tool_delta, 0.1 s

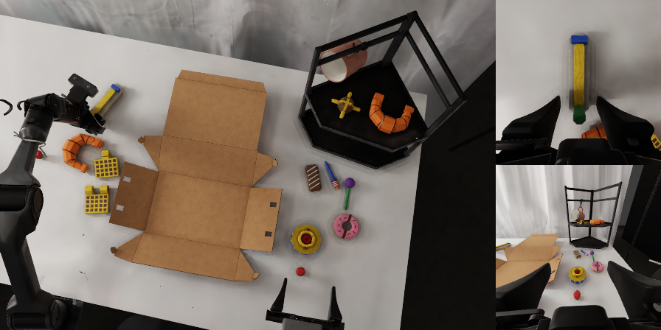R 131 1089 34, 17 17 97, 99 -2 -17, 100. L -431 1248 500, 19 94 28, 82 1 -57, 66. Camera 1272, 0 96 28, 100 0 0

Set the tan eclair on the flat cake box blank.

L501500507500501499499
